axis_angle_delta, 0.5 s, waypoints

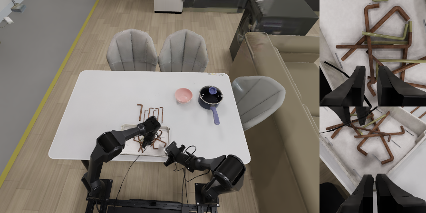R 203 -80 54, 48 50 -72, 72 -69 0, 2. L 265 44 52, -2 17 -99, 91 -41 -9, 15. Camera -140 -42 1045, 56 2 -83, 4 -100 0

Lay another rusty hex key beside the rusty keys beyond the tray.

right position: -0.1 -0.1 -0.2; rotation: -0.67 0.74 0.06 0.6; gripper: 0.3
left position: -0.1 0.5 -2.1; rotation: -0.17 0.12 0.98 0.1; gripper: 1.5
